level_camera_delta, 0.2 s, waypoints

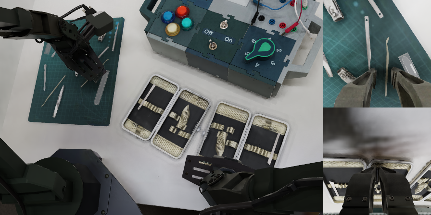R 5 696 79, 0 96 29, -96 -8 26, 0. L -309 698 323, -1 100 1, 72 1 -70, 19. Camera 712, -18 94 29, 98 18 0

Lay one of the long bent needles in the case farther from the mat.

R502501499500500499500 L500501497499500500481
